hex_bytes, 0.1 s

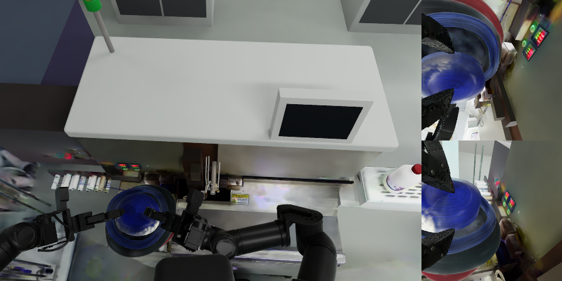R -214 1064 270, -65 62 43, 67 74 -6, 66. L -334 1064 265, 68 63 38, 68 -73 -2, 65. Camera 1342, 0 88 47, 100 1 0

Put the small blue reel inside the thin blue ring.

8007F38158008008005D180B7EF7F480180C7F75CA
